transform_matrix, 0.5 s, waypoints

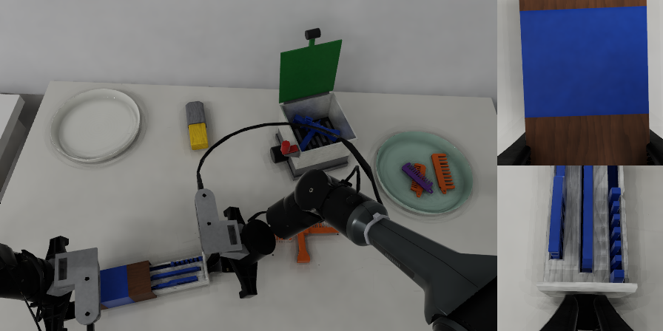R 275 100 27, -17 59 -79, 96 28 0, 13. L 215 304 33, 9 -28 -95, -96 -28 -1, 52. Camera 89 31 688, 50 4 -86, 7 -100 0
right matrix: -0.222 0.961 -0.165 0.275 0.762 0.277 0.586 0.100 0.608 0.004 -0.794 0.027; gripper: 0.013
left matrix: 0.264 -0.960 0.094 0.215 -0.918 -0.280 -0.282 0.304 0.297 -0.012 -0.955 0.033; gripper: 0.052

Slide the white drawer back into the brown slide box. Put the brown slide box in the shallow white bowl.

right matrix: -0.217 0.961 -0.171 0.265 0.763 0.276 0.585 0.133 0.609 -0.003 -0.793 0.026; gripper: 0.000
left matrix: 0.261 -0.961 0.090 0.214 -0.920 -0.276 -0.280 0.303 0.294 -0.010 -0.956 0.033; gripper: 0.012
